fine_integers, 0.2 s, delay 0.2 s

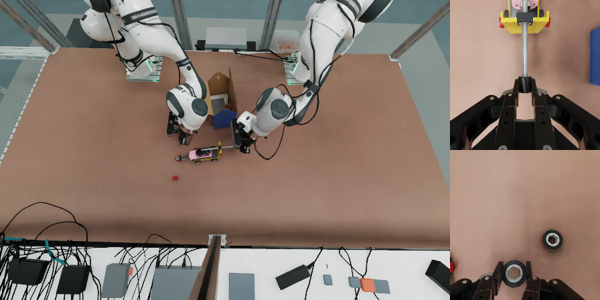R 472 -216 43, -2 -44 -90, -100 2 1, 32. L 537 96 102, 3 -32 -95, -99 -13 1, 20. Camera 839 28 932, -32 0 -95, -2 100 1
47161,-21595,4267,19501,-19836,4389,3224,53701,9599,10194,21769,-19075,3471,2004

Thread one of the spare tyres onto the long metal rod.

49573,-20447,6189,21864,-21335,220,0,53682,9574,10195,21772,-19064,3490,1
